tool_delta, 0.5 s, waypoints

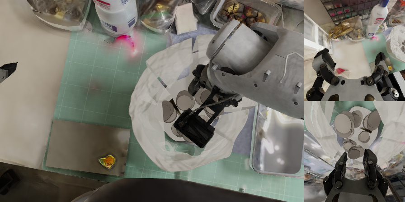R 116 959 185, -11 99 -7, -79 -4 61, 49. L -290 797 234, 35 56 75, 90 0 -43, 120. Camera 1030, 0 98 18, 100 0 0

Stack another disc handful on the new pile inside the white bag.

R496476507497498536494
